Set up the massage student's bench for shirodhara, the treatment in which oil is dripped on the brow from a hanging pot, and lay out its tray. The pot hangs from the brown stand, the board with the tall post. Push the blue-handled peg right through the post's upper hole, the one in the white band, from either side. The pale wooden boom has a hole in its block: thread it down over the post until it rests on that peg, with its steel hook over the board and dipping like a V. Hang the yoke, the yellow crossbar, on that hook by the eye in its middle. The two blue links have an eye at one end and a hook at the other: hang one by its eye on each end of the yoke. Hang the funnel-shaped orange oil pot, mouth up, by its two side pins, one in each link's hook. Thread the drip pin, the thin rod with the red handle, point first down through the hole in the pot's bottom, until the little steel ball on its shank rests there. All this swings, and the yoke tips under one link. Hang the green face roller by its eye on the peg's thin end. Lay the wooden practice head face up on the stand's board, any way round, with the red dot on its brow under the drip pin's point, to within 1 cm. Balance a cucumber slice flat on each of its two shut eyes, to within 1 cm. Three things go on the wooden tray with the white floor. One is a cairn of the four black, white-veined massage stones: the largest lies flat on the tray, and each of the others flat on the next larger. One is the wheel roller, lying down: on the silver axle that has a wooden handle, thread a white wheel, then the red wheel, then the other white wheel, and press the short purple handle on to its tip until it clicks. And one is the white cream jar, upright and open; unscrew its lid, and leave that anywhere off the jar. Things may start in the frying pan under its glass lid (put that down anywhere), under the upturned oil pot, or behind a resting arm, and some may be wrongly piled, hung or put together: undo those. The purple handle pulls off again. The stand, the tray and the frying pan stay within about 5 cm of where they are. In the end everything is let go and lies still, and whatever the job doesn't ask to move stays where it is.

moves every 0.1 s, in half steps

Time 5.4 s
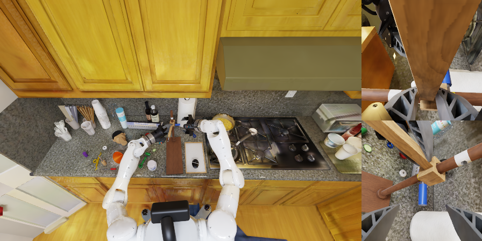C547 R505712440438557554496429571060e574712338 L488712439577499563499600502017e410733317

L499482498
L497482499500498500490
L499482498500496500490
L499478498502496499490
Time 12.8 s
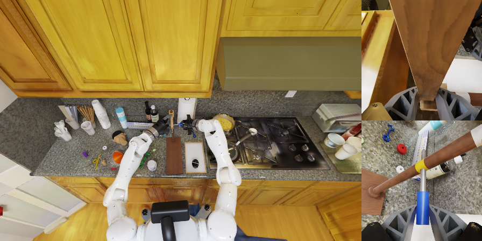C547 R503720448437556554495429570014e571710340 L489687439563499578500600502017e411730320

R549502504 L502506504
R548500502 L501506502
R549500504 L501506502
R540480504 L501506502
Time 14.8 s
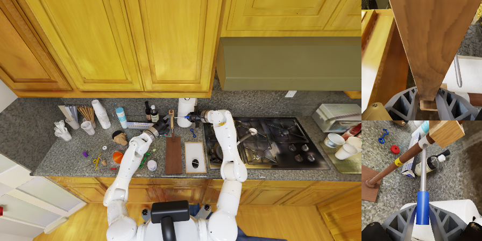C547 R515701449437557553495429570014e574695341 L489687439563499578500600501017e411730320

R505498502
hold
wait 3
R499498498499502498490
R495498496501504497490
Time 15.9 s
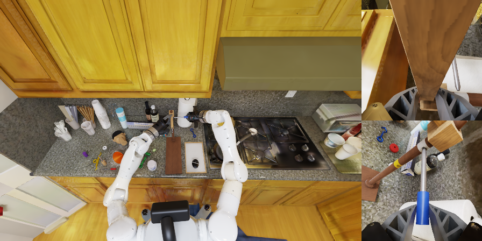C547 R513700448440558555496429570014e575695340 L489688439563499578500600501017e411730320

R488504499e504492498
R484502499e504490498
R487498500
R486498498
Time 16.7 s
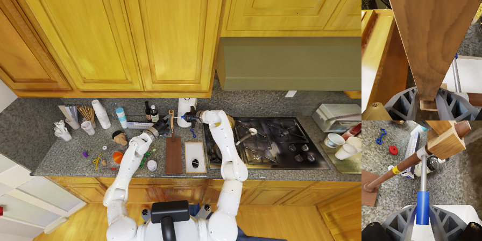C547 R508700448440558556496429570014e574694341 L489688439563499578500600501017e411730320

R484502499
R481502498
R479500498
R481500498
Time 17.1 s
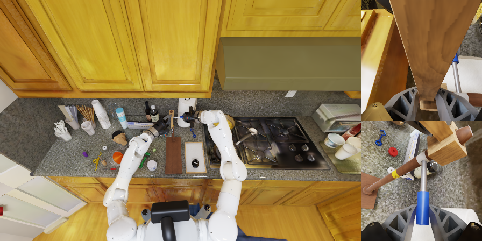C547 R506700448440558555496429570014e573694341 L489688439563499578500600501017e411730320

R481500498
R481500498
R481500498e500492500
R481500498e500490500
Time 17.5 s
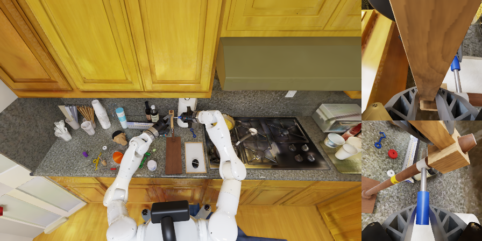C547 R502700448440558555496429570014e572694342 L489688439563499578500600501017e411730320

R485498497
R485498497
R481500498
R479500499
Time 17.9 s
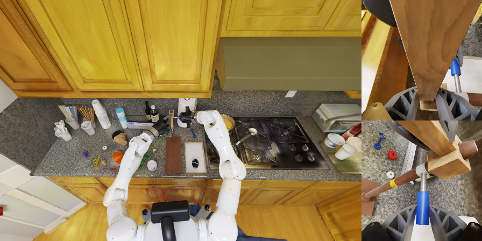C547 R500700448440558556496429570014e572693342 L489688439563499578500600501017e411730320

R480500497
R481500498
R483500498
R487500497
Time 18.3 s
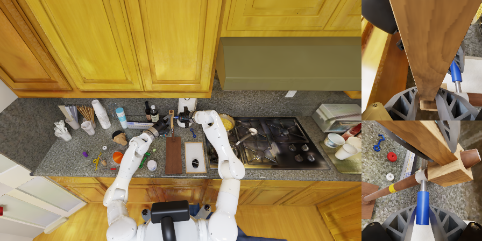C547 R498700448440558556496429570014e570693342 L489688439563499578500600501017e411730320

R495500498
R495500498
R495500498
R496500497
R496500497
R496500497
R496500497
R496500497
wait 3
R497500499500500500519
R497500499500500500519
R500500500498500501515
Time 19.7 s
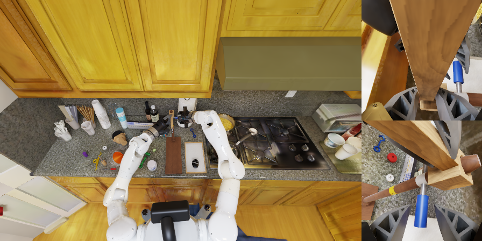C547 R497700447440558555495428570030e570693342 L489688439563499578500600501017e411730320

hold
R504500503
hold
R504500503
R504502503
R504502503
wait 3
L500506500
L500510500
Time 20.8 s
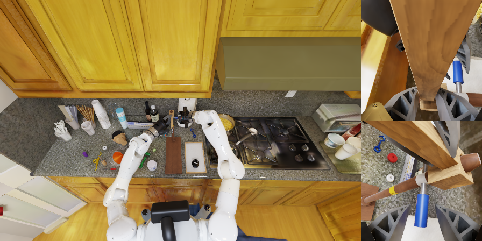C547 R497700447440558555496429570031e570693343 L489688439563499578500600501017e411731320

L500514500
L500512500
L500512500
L502512499
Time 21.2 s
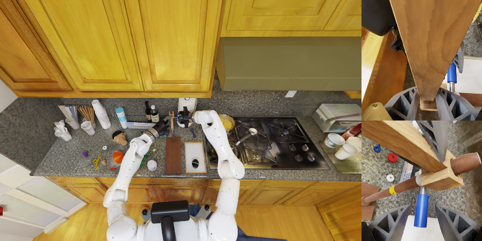C547 R497700447440558555496429570031e570693343 L489691440563499578500600501017e411732319

L502510499
L500510500
L502508499
hold
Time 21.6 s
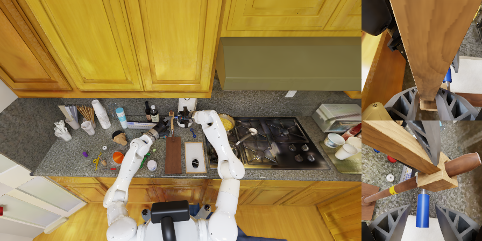C547 R497700447440558555496429570031e570693343 L489692440563499578500600501017e411732319

hold
hold
L500500500500498500515
L500500500500498500515
L502500499500500500512
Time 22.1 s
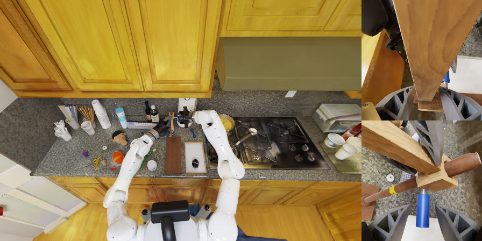C547 R497700447440558555496429570031e570693343 L489693440562500578500600500029e411732319

L500496500
L500494500
L498494501
L498494501
L500494500
L500494500
L500494500
L500494500
L500494500
L500494500
L498494501
L497496499
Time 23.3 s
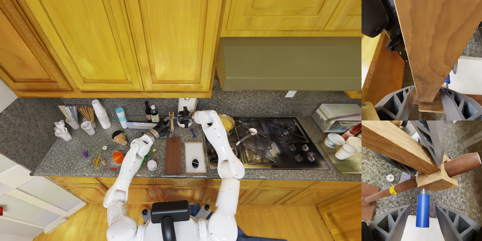C547 R497700447440558555496429570031e570693343 L489693439562500578500600501030e411732319

hold
hold
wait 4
R514486488 L486500485
R529472474 L473500469
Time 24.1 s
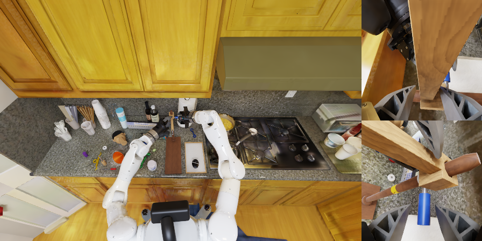C547 R498699446440559555496429571031e571693342 L487692437562499578500600501030e409733317

R542468460503496496540 L463504458498500501530
R545474452503492492540 L460508453496500500530
R541510440504478478528 L448530451482498496518
R538542433506464468509 L437552447470496491500
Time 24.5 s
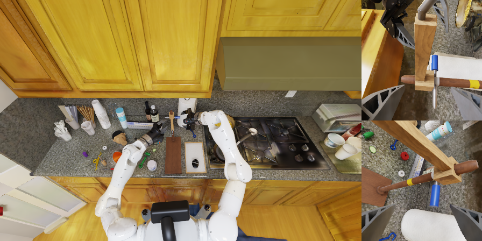C547 R506698435441564549479429567072e579692338 L478697428562505578503600491059e401734308

R537564427505460461500 L428572447461494489500
R537572427504460460500e537486476 L423584447453494488500
R535572424503458458500e537482476 L421586446451494487500
R541570427505458457500 L419584447451494487500
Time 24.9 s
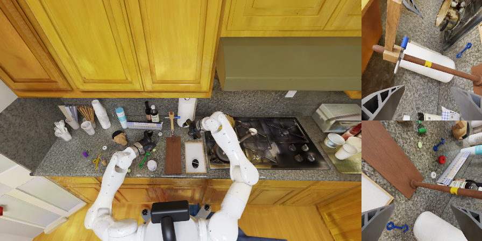C547 R513712420449579535441439552073e585690334 L463714417561526575512590458059e393734296

R537566427506458459500 L417586448451492487500
R535570424506458459500 L417586448451492487500
R534574422504456460500e532484475 L417588448451494487500
R535574424503456458500e533470472 L415588449449492488500
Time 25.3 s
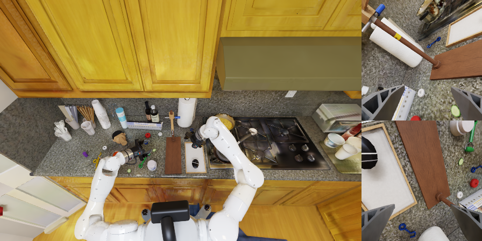C547 R519727405465590524413459527073e590689331 L447731405562546564522568430059e387731286

R538568426505460457500 L414588450448492486500
R537562427506458459500 L415586449450492485500
R533560433506462463500 L416586451451492487500
R531554441505466466500 L419584452452492489500
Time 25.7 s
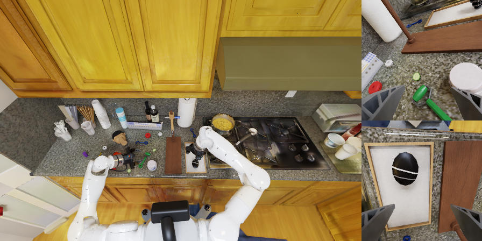C547 R525738393482596521402482502073e594685327 L433746395564559549530540413059e383727282

R524544451504472473500 L429574458458494488500
R520534460502478479500 L439566464463494490500
R515524472502486486500e505476488 L451552471470496493500e485466506
R511516481501490488500e504472491 L460542475474496493500e483462506
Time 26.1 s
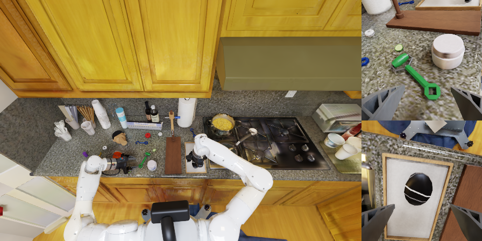C547 R529747384495598520401498485073e596682324 L421760387568565534535511407059e381723283

R507504492502494495500 L467534483483496498500
L480526488487498497500
L490510494495500498500
Re500484496 L497504499e496490502
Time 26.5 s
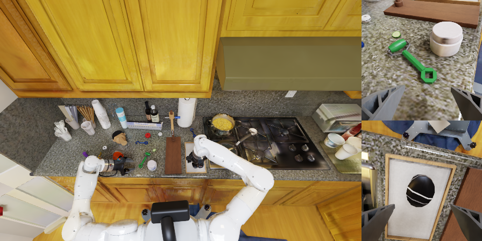C547 R529747383496598521401499484073e596680324 L417764385569566530536504407059e380720284

Re500484496 Le496490500
R504498500
hold
hold
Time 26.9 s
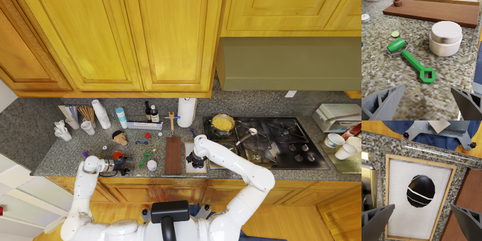C547 R529747383496598521401499483073e596679323 L417764384568567529536504407059e380719284

hold
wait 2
L512514505500498500483
L522526509500496500483
L521524502497498499490
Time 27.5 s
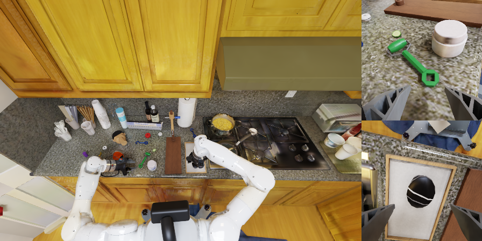C547 R530747383496598521401499483073e596679323 L419766386568567531538505408043e380720283

L521522501
L519520506e497492504
L522520507e497490504
L507514501
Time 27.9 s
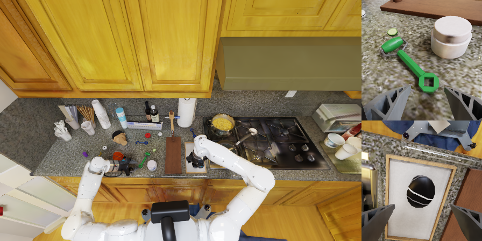C547 R530747383496598521401499483073e596679323 L422770387568567531538504408043e380720284

L508510503
L509510504
L513512504
L511512503
